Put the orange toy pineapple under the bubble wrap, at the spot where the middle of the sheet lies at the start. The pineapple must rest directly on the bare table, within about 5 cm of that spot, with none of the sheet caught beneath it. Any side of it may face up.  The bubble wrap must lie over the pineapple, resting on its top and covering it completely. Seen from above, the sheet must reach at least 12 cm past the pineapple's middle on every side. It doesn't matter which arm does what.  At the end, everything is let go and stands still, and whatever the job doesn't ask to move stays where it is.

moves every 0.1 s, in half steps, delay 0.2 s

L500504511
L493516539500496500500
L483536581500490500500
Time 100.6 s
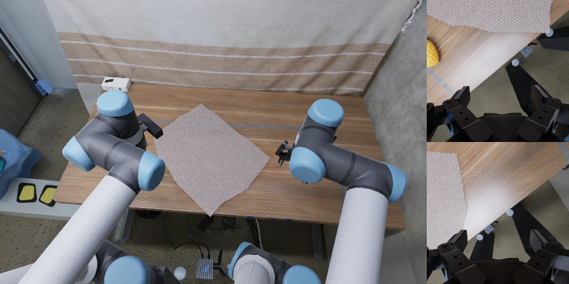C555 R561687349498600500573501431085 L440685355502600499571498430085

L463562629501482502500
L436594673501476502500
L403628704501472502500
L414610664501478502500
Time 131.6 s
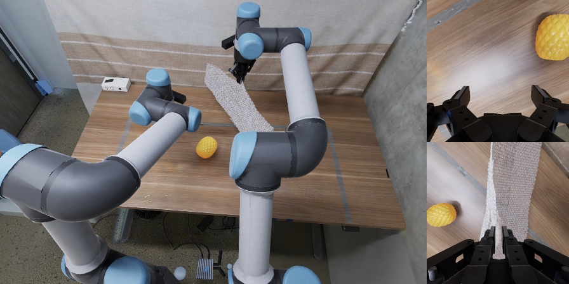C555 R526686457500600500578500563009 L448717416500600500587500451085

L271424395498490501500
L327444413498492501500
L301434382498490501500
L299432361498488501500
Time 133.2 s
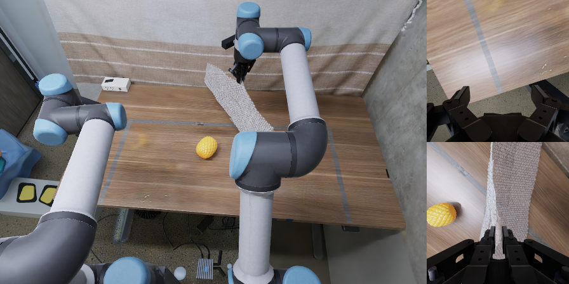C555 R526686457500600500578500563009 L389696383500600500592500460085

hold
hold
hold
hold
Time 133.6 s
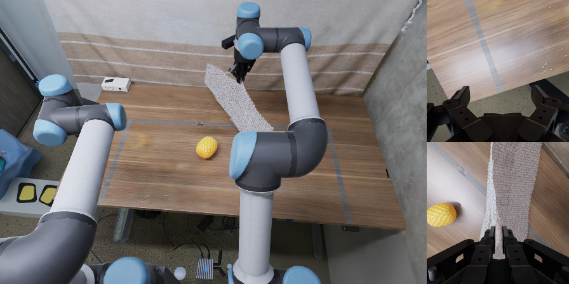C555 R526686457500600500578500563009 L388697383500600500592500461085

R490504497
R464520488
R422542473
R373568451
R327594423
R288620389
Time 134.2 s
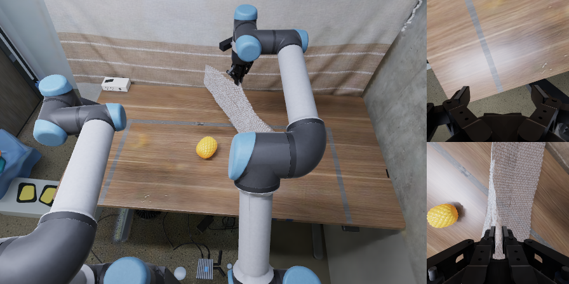C555 R522688456500600499578501563009 L388697383500600500592500461085

R328598404
R313612375
R306624344
R347598369
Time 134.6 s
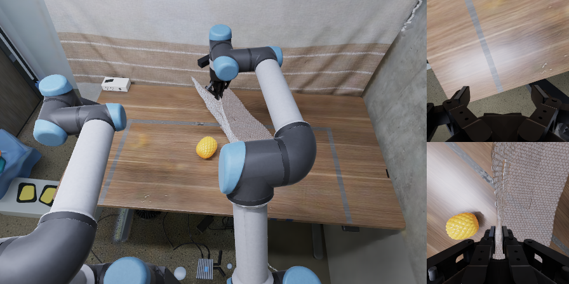C555 R500701446500600499578501563009 L388697383500600500592500461085

R337612336
R340620310
R376596343
R378602319
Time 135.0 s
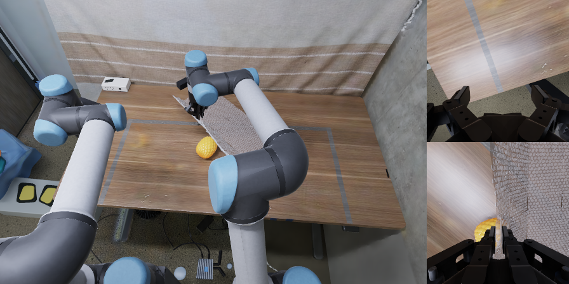C555 R480715429500600499578501563009 L389697383500600500592500461085

R391600310
R400598305
R417588317
R439568354
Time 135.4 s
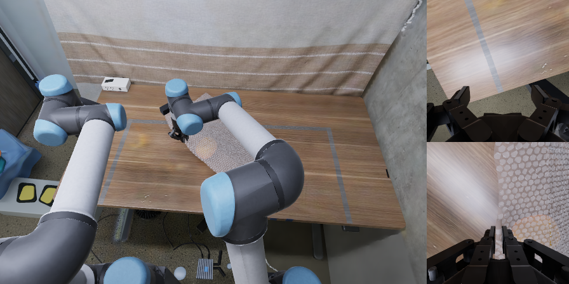C555 R464728407500600499578501563009 L389697383500600500592500461085

R463544401
R478524442
R489510470
R495504487
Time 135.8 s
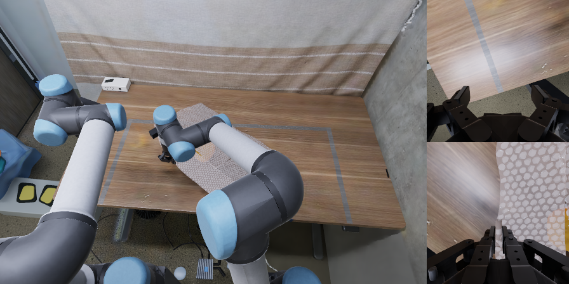C555 R456737389500600499578501563009 L389697383500600500592500461085

R496500495
hold
hold
hold
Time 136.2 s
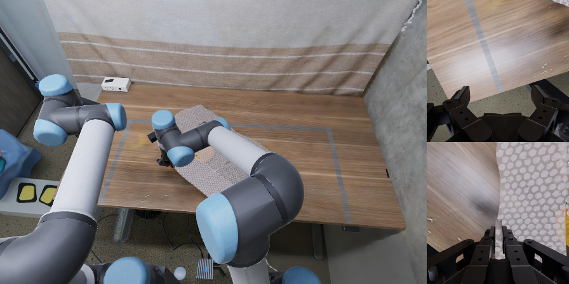C555 R456738386500600499578500563009 L389697383500600500592500461085

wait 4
R503512501
R503524503
R504536505
R506546504
R508548504
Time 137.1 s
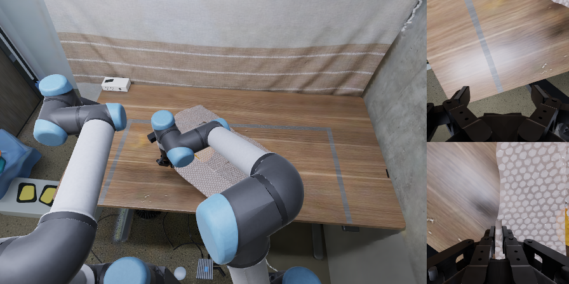C555 R455738386500600500578500563009 L389697383500600500592500461085

R508552504
R505552502
R505554502
R504556500
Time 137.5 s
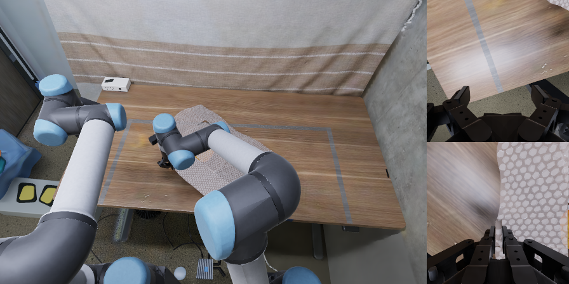C555 R455743386499600501578500563009 L389697383500600500592500461085

R504554500
R504546500
R504540500
R504528500
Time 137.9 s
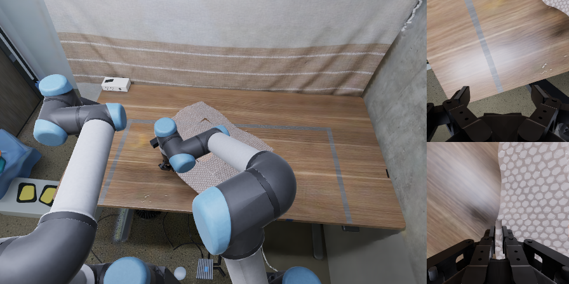C555 R455748387499600501578500563009 L389697383500600500592500461085

R504520500
R504516500497500499517
R504512500497500499517
R504510500497500499517
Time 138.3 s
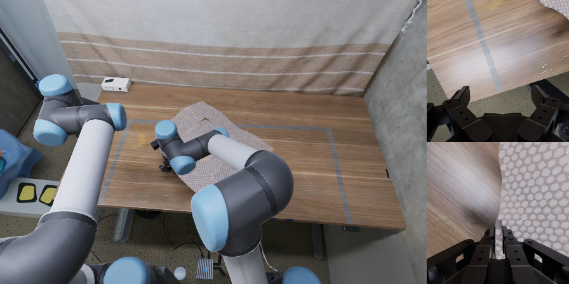C555 R455751387499600501578500563009 L389697383500600500592500461085

R504508500499500498517
R502504499499500498512
hold
hold
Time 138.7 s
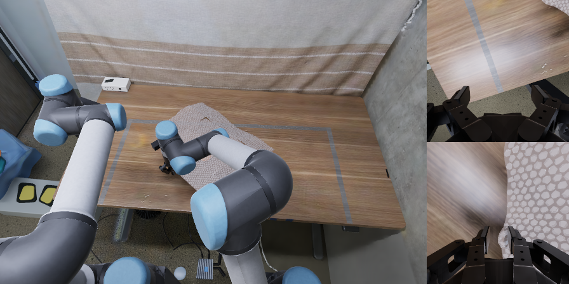C555 R456752387500600500578500563026 L389697383500600500592500461085

hold
hold
hold
hold
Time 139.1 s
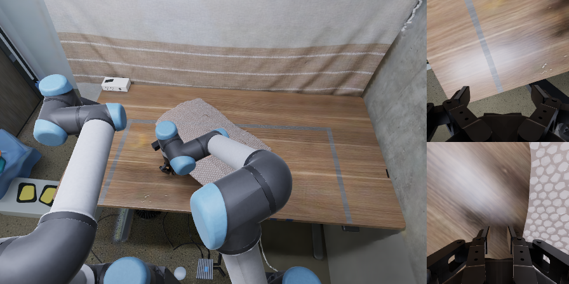C555 R456753387501600499578500563025 L389697383500600500592500461085

hold
R498486501
R500476500
R500464500
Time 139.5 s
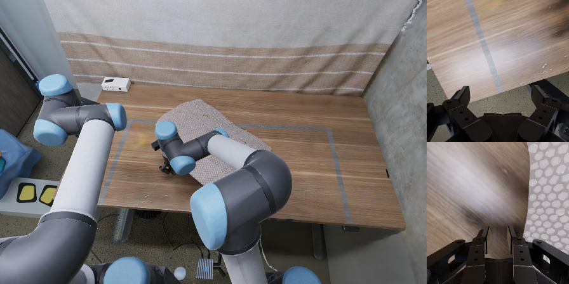C555 R456753387501600500578500563025 L389697383500600500592500461085

R500462500
R500458500501500502540
R500454500501500502540
R500452500501500502540
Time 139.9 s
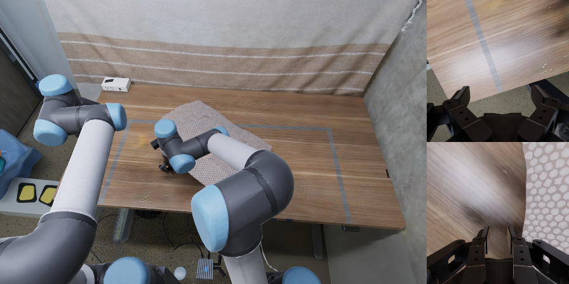C555 R456750386501600499578500563025 L389697383500600500592500461085

R501448502501500502540
R501446502500500500540
R501446502500500500536
R501450502500500500521
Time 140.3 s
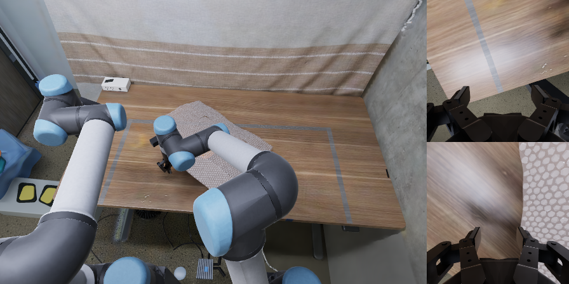C555 R456745386500600499578500563057 L389697383500600500592500461085

R501450502501500502520
R501448502501500502514
R501448502
R501446502
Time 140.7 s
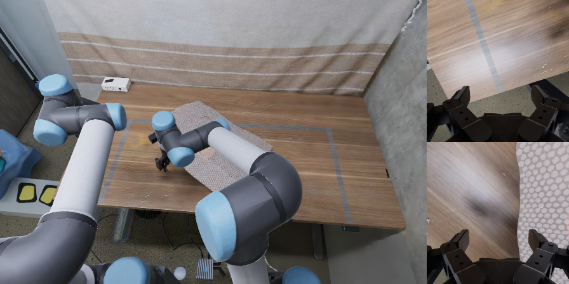C555 R456739386500600499578500563083 L389697383500600500592500461085

R501446502
R501446502
R501444504
R501450504
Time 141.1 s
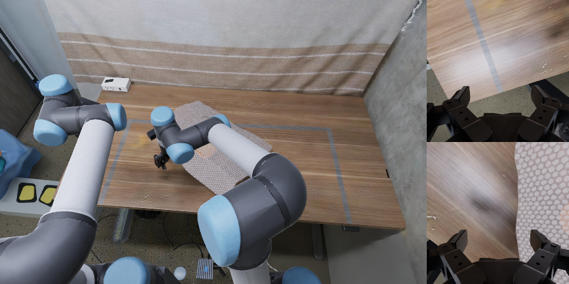C555 R456733386500600499578500563085 L389697383500600500592500461085

R503450501
R503450501
R503450501
R503448501
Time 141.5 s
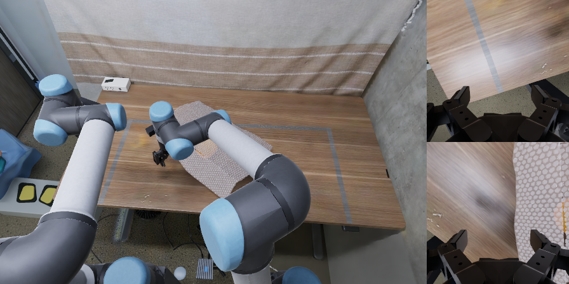C555 R456728386500600499578500563085 L389697383500600500592500461085

R501446502
R501448504
R501460504
R503472501
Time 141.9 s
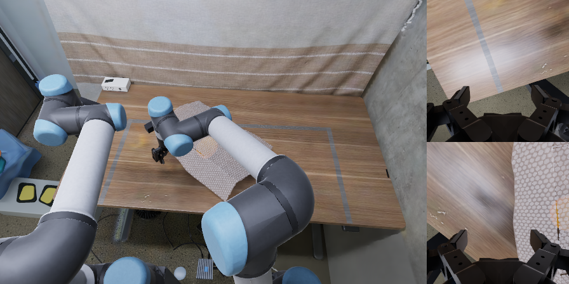C555 R456722386500600499578500563085 L389697383500600500592500461085

R503482501
R503488501
R503492501
R503494501
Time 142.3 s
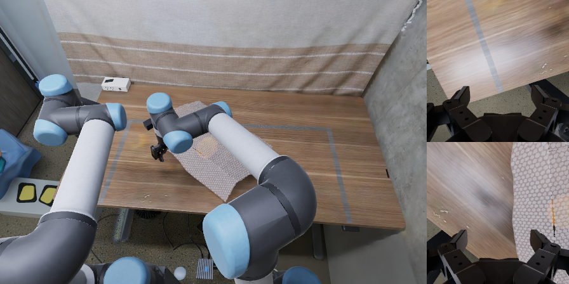C555 R456719386500600499578500563085 L389697383500600500592500461085

R501494502
R501496502
hold
hold
